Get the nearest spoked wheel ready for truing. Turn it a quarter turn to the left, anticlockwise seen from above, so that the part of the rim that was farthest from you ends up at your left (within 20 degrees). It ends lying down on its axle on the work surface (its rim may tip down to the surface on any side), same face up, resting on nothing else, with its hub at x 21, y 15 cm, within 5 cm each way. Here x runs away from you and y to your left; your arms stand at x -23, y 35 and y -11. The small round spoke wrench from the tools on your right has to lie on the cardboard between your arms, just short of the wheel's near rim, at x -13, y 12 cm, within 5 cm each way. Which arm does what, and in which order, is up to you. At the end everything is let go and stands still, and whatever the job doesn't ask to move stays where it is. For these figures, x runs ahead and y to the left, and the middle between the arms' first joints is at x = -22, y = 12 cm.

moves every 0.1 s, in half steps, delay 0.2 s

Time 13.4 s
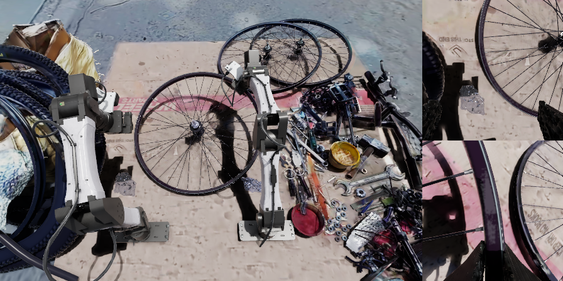C557 R525689454472576558568474568015 L421653364500590544600498504094

R510506499500498494490
R508506499500498494490
R508504499500498494490
R500496496500500498490
R490488495500500502490
R492488495
R492488495
R492488495500500502529
R492488495500500502529
R492488495498506506523
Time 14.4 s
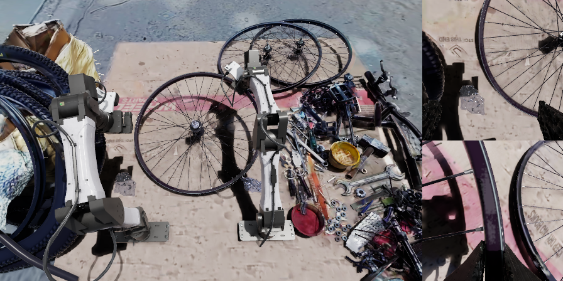C557 R525689454471576558565471570019 L421653364500590544600498504094

R504490496493520515500
R512488499492524519500
R512488499492526519500
R515476493492524519500
R513464485492524519500
R512448477493522517500
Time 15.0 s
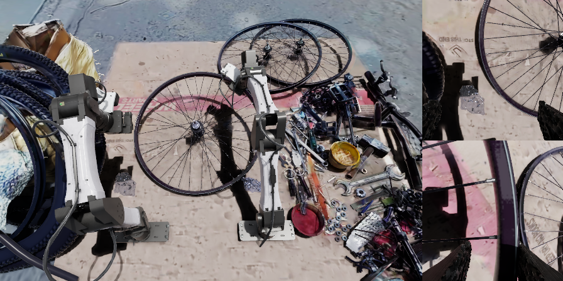C557 R522689453471577557558467574043 L421653364500590544600498504094

R514432469495520518500
R522402448495520516500
R530374428495520516500
R545380419493522513500
R558402420489524511500
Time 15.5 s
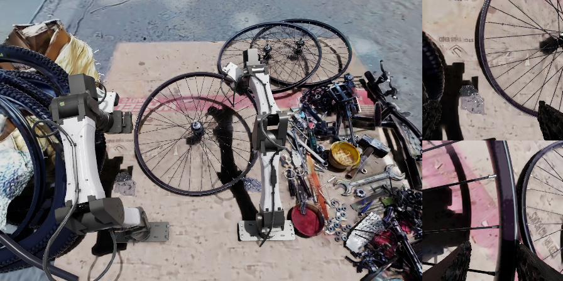C557 R524682448471578555560470574043 L421653364500590544600498504094

R568436423485526511500
R555472442483522509500
R557490440481522509500
R561492439483520509500
R572490429483520507500
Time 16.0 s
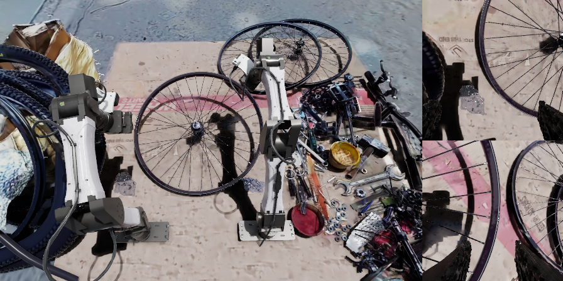C557 R534669436473580554564473572043 L421653364500590544600498504094

R561478443489520507500
R559478444491518507500
R557488440489518507500
R568498431485518507500
R559496444487520507500
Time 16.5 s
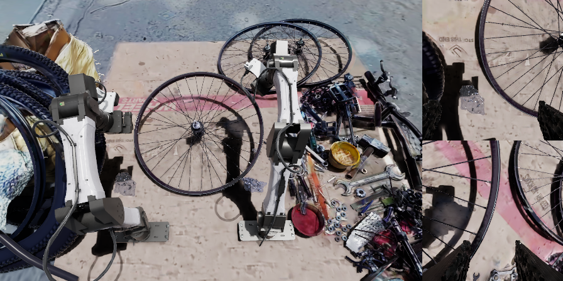C557 R545668426476584549566477571043 L421653364500590544600498504094

R557498444490518505505
R555506438490518505506
R562512429485518507500
R555504444490520505500
R554506446492518505500
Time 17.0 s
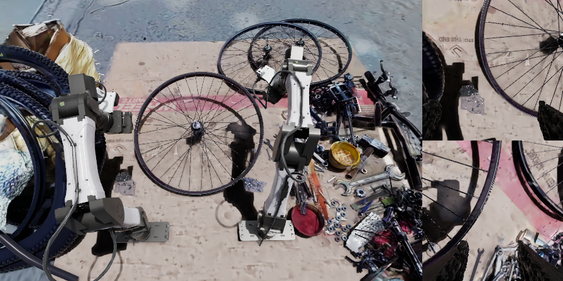C557 R557671416479588544569482570048 L421653364500590544600498504094

R553516442490518505500
R560522432488518505500
R552512446490520505500
R550512446490518505500
R549514442490518505500
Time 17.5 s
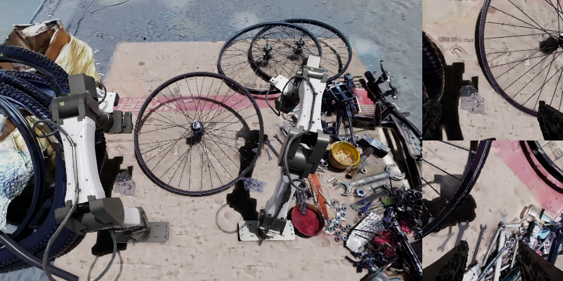C557 R570675407482590539572485568048 L421653364500590544600498504094

R558522430488518505500
R549516442490520505500
R547514444490518503506
R547518442488518503506
R556524430486518503500
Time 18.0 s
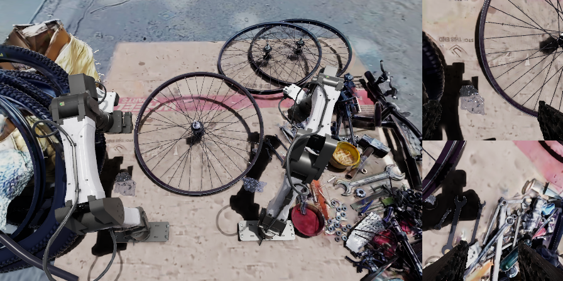C557 R580678399484592536574487566050 L421653364500590544600498504094

R549518438488520503500
R549518436486520503500
R549518434486518501500
R558524424484520501500
R548522432484520501500
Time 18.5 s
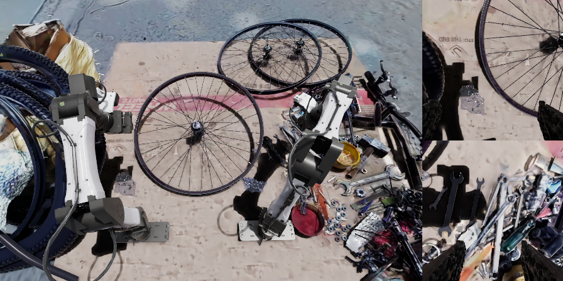C557 R590682391486594532575489565053 L421653364500590544600498504094

R547522434484520501505
R548524432482518501505
R556532422480520500500
R548530430480522502500
R546536429480520504500
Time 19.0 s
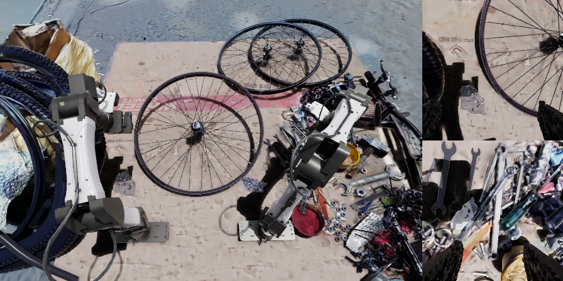C557 R602686381489595529577490563057 L421653364500590544600498504094

R548540430478520504500
R556550422475522506500
R544550431475520506500
R544554431475520508500
R546552429475520508500
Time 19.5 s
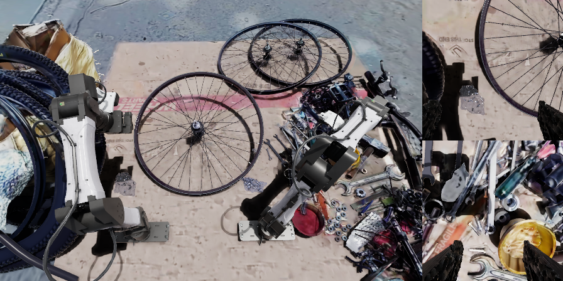C557 R614689371494597524580490560057 L421653364500590544600498504094

R556556420475522508500
R546548431477522508500
R545544433477520506500
R547538436478518504500
R560542430478520502500
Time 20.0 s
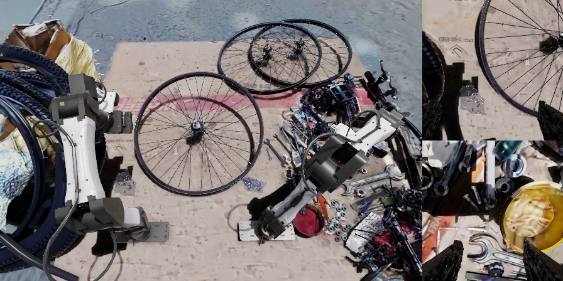C557 R624696361494598517581495558057 L421653364500590544600498504094

R549536436480522502500
R547540436480520504500
R549542438480520502500
R560548432480522502500
R547544438482522503500
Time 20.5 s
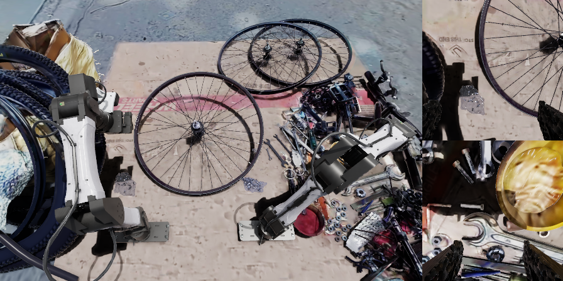C557 R633700353496599512583497556057 L421653364500590544600498504094

R547544444482520501500
R544542451484518499500
R546544453486518499500
R542544453486520501500
R536540457488520501500
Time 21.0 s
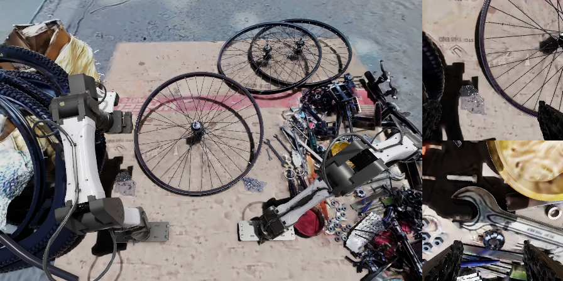C557 R642708344496600505584501554057 L421653364500590544600498504094

R527530466488518499500
R520526470490518501500
R518526471490518501500
R518528471492518501500
R518530469492518503500
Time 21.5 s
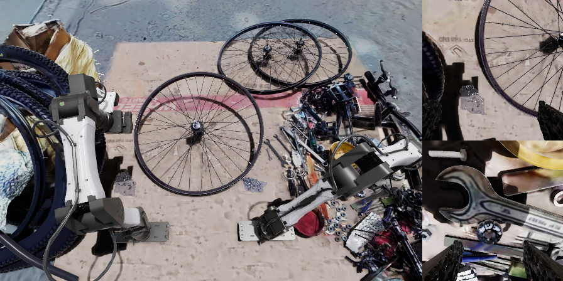C557 R646710342497600504585501553057 L421653364500590544600498504094

R516530469492518503500
R516530469492518503500
R512526473492518503500
R510522477492518503500
R506518480492518503500
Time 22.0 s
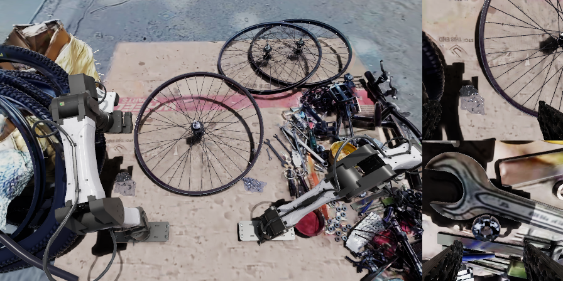C557 R648713340497600504585501553057 L421653364500590544600498504094

R506518480492518503500
R504518480492518503500
R504518480492518503500
R503516482492518503500
R501510486494516502500
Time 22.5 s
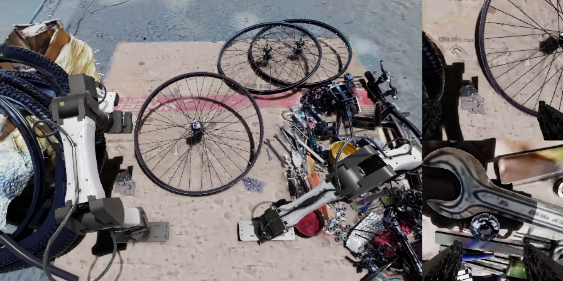C557 R649714339496600503585502552057 L421653364500590544600498504094

R500502494496514500500
R498498498498510500500
hold
hold
hold
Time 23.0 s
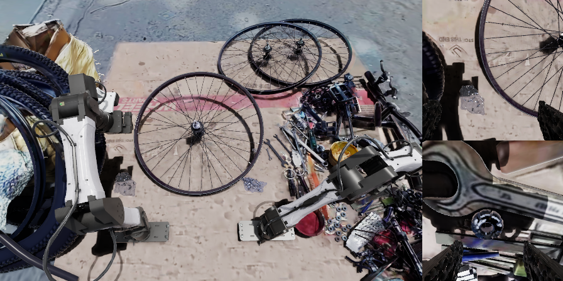C557 R649715337496600500588503547057 L421653364500590544600498504094

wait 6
R494500500500490500500
R492502497500484500500
R488510495500478500500
R487518493502476498500
R492524493502480496500
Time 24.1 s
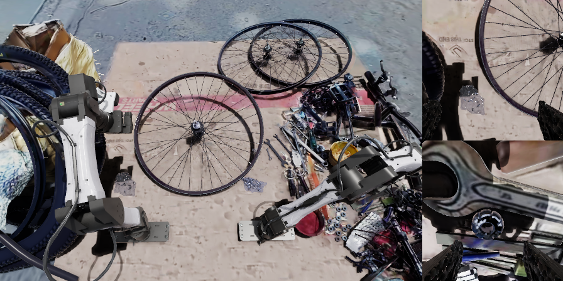C557 R648716337495600500587504549057 L421653364500590544600498504094

R502518498503486492500
R512508501505492490500
R512502503505494490500
R508504501503494492500
R506506500503494492500
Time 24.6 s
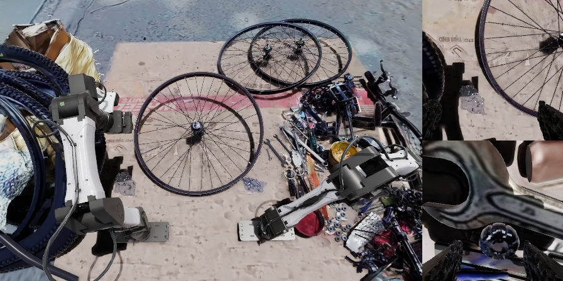C557 R646722336494600499584506554057 L421653364500590544600498504094

R504510500502494494500
R504510500502496494500
R506508500502496494500
R504506500502496496500
R504502500502496496500
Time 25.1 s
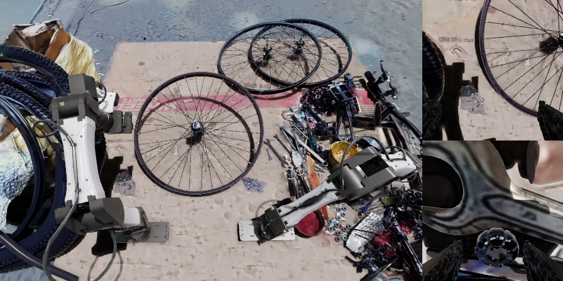C557 R647725336495600500584504554057 L421653364500590544600498504094

hold
hold
hold
hold
hold
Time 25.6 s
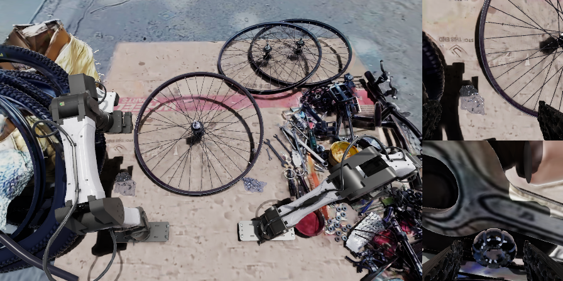C557 R647725336496600500584504554057 L421653364500590544600498504094

hold
R502494500
R502492500
R502492500
R502492500
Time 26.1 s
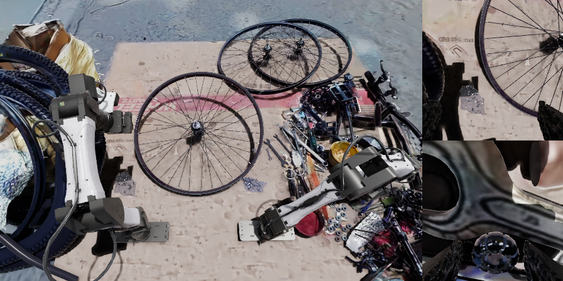C557 R647726336496600500583504556057 L421653364500590544600498504094

R502492500500500498460
R500492500500500498460
R500494500500500500460
R500498500500500500462
R500498500500500500462
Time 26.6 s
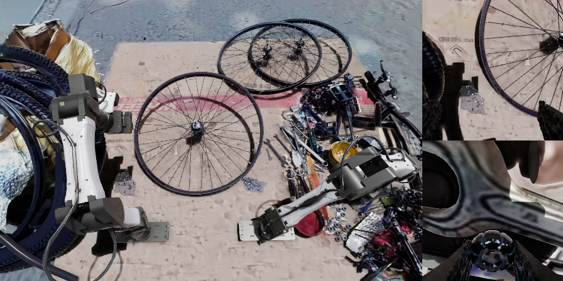C557 R647725336496600500583503556038 L421653364500590544600498504094

R500498500500500500462
R500476500
R500452500
R494414502
R488382503500498500490
R447378508500494500490
R405392511500490504490
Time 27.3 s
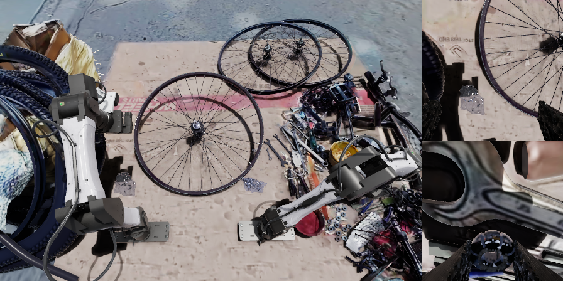C557 R648717336498600501583501556038 L421653364500590544600498504094

R379434510497490508490
R374476518495488512490
R386504519495490512490
R421514514495496512490
R429510514498500506490
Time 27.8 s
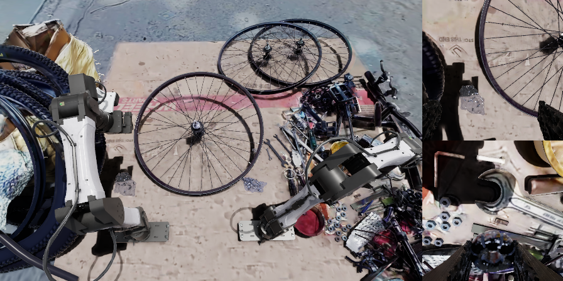C557 R628701338498600501578501563038 L421653364500590544600498504094

R426504516500500502490
R410504519
R434500521500500500490
R440502521500502498490
R434508521500502500490
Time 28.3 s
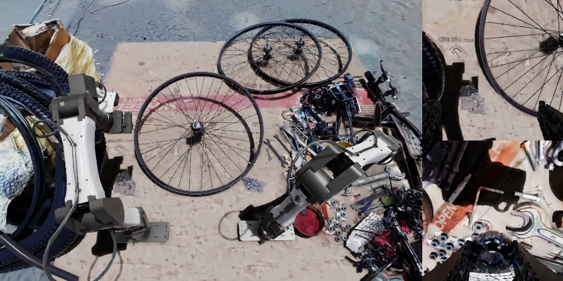C557 R613700339497600500575502567038 L421653364500590544600498504094

R416510519500500502490
R434506519
R436504519500502500490
R430506519500502500490
R414508519498500502490
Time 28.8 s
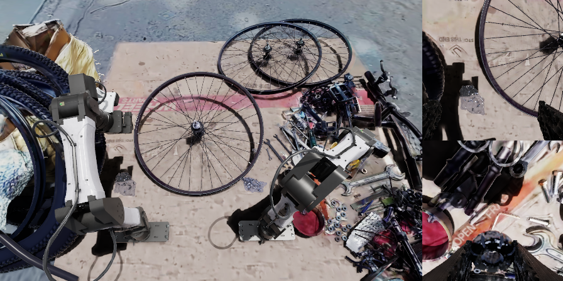C557 R599700342498600500572502570038 L421653364500590544600498504094

R435506515
R437504515498504502490
R427508512498506504490
R409508513496502504490
R427506508496504504490
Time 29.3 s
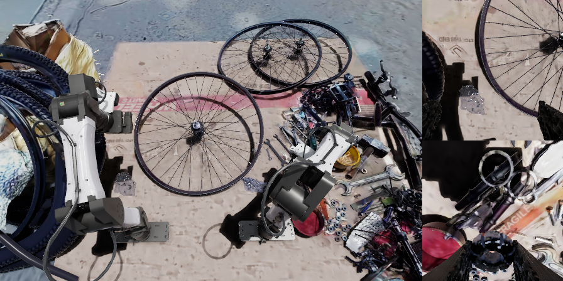C557 R584700345498600501568500574038 L421653364500590544600498504094

R429506506496506504490
R423508504494508504490
R407508505494504504490
R426506502494506504490
R430508494492508503490
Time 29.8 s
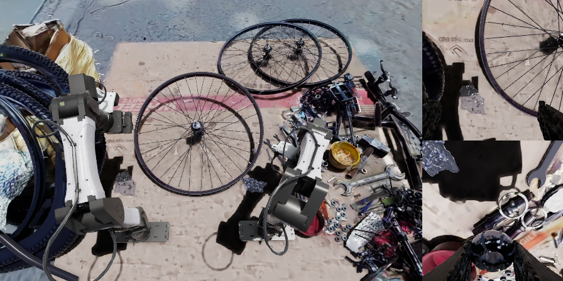C557 R570700348499600503564499577038 L421653364500590544600498504094

R424510492492508503490
R408510491492506503490
R429508490492506503490
R433508483492510501490
R428510474492510501490
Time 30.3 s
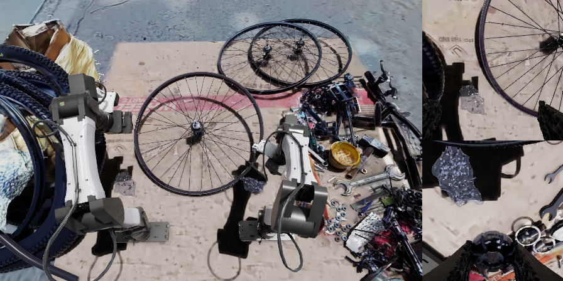C557 R554700349498600503560499580038 L421653364500590544600498504094

R412512469492506501490
R434510473492508501490
R438510469492510499490
R435512463492510499490
R421512456492506499490
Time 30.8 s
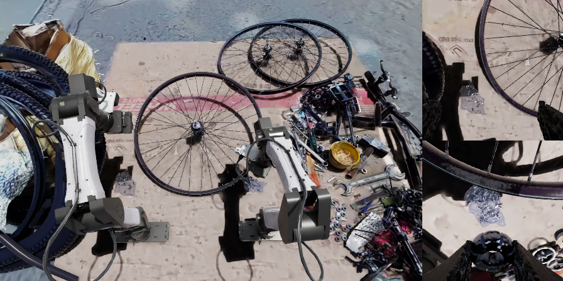C557 R541700346497600503558499581038 L421653364500590544600498504094

R441512463492508497490
R443512463492510497490
R439514461492510497490
R425514454494506498490
R445514466494510498490
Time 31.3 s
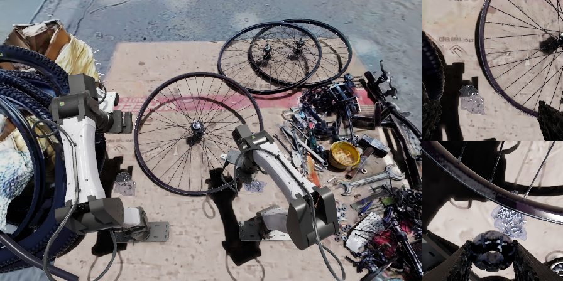C557 R525701338497600502553500585038 L421653364500590544600498504094

R444514468494512496490
R436516469496512496490
R421518464496506496490
R433514479498508498490
R429510484500510500490
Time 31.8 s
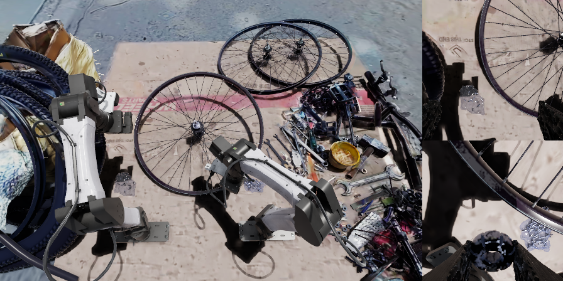C557 R514702330498600499550502587038 L421653364500590544600498504094

R419506486502510502490
R401506478504506502490
R417506485504506502490
R421518486502508502490
R421532484502508502490
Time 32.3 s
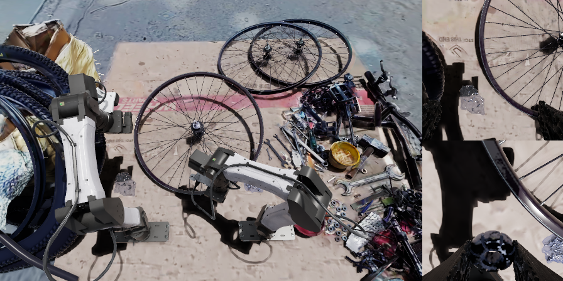C557 R502704323500600498547501588038 L421653364500590544600498504094

R412544477502504502490
R427534484504504504490
R442542495504508506490
R454548500504508506490
R462560499502506504490
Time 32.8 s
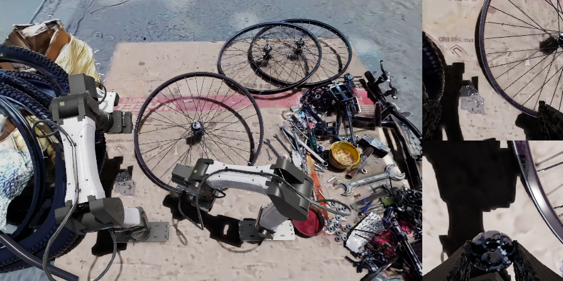C557 R493710319500600499546501589038 L421653364500590544600498504094

R474562494
R482556495
R484548497
R488544497
R490542495
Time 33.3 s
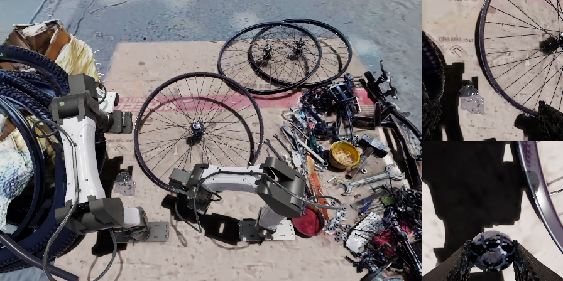C557 R489717320498600500547501588038 L421653364500590544600498504094

R492536495
R492536495498504496490
R494536494498504496490
R496540494498504496490
R498536494498504496490
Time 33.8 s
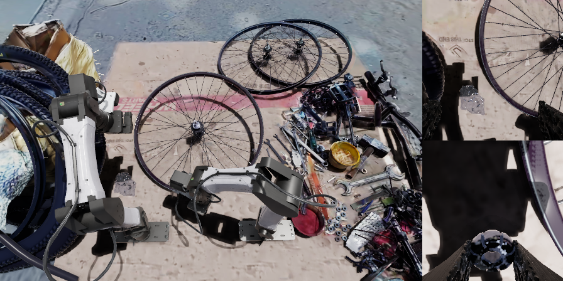C557 R489721320497600500547501588038 L421653364500590544600498504094

R496530494498504496490
R494524494
R496522494498504496490
R499522492498504496490
R499522492498504494490
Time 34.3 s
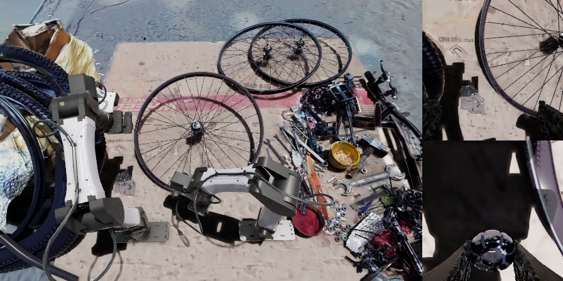C557 R489722320496600501547501588038 L421653364500590544600498504094

R500520494498504496490
R498510498
hold
hold
hold
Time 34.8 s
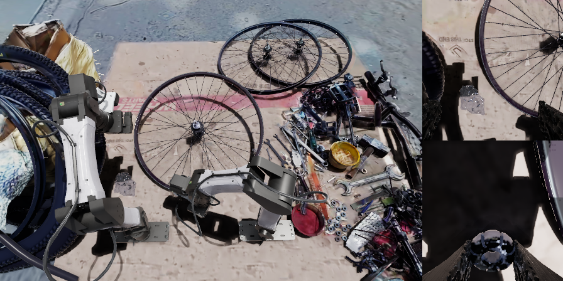C557 R489725319498600500549501587038 L421653364500590544600498504094

hold
hold
R500500498500498498520
R500500500500498500520
R500500500500498500519
hold
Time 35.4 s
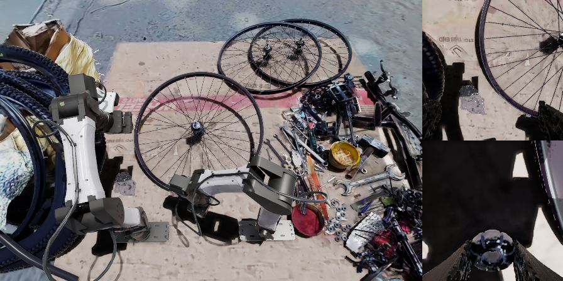C557 R489725319499600500549501587056 L421653364500590544600498504094

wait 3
R500478500
R500456500
R500412500
R498372502
R502352500
